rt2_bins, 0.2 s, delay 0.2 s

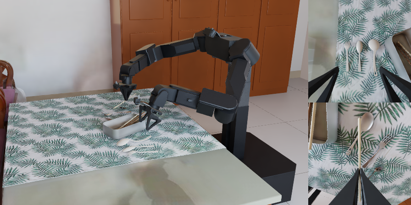R 530 -167 109, 8 7 -99, 55 -83 -1, 4. L 563 257 127, 49 0 -87, 1 -100 1, 98. Camera 1042 1681 782, -33 -88 -34, -94 35 0

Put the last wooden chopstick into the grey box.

0 132 148 131 126 132 127 255 128 128 128 128 128 128 0
